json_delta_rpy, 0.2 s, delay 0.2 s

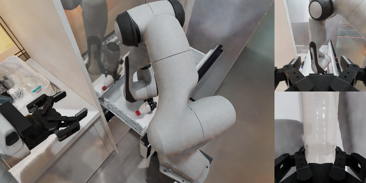R 278 -468 82, -18 6 -98, -94 28 19, 52. L 294 -88 644, 0 -96 -26, -100 0 0, 85. Camera -10 -4 1098, 34 -42 -84, -78 -62 -1

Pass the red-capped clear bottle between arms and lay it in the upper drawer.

{"right": {"grip": 0.14}}
